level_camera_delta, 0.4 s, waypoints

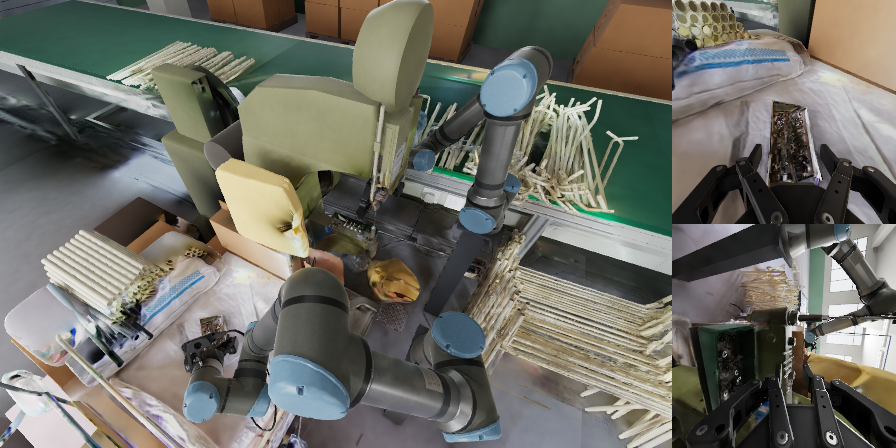R 88 805 738, -49 34 -80, -18 -94 -29, 36. L -389 968 335, -29 67 69, 92 0 39, 87. Camera 984, 0 76 65, 100 0 0

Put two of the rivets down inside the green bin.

R516502462479498513501 L505480495500501500501
